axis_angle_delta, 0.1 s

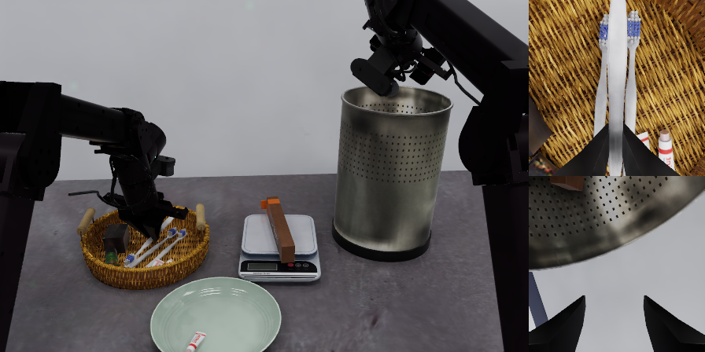R 525 -292 364, 72 -47 -51, 68 62 39, 45. L 463 191 52, 21 -9 -97, -42 -91 -1, 9. Camera -327 3 545, 91 -3 -42, -3 -100 0

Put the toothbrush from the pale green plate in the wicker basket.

right position: -0.7 0.3 1.1; rotation: 0.77 -0.19 -0.61 0.4; gripper: 4.6
left position: 0.1 0.0 -2.0; rotation: 0.07 0.81 0.59 0.9; gripper: 0.0
